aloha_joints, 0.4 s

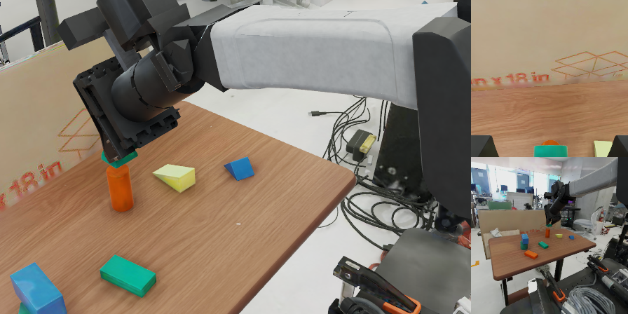R joints -1 140 125 -25 1 1, 631 -18 100, 76 -4 -65, -5 -100 0, 30. Camera 162 346 526, 50 -62 -60, -78 -62 0
[-0.025, 2.452, 2.181, -0.439, 0.019, 0.012, 0.41]

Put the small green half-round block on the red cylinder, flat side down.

[-0.029, 2.512, 2.245, -0.453, 0.015, 0.005, 0.00]
